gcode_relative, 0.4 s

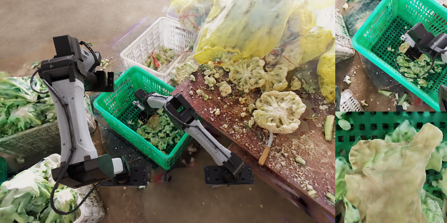R 390 157 -182, 11 15 -98, 80 -60 0, 97. L 273 281 302, 48 2 -88, 2 -100 -1, 98. Camera -127 24 835, 47 1 -88, -1 -100 -2

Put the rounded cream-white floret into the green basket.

T1 G91 G1 X-2.7 Y-3.0 Z11.0 A0.0 B0.0 C0.0 S98.2
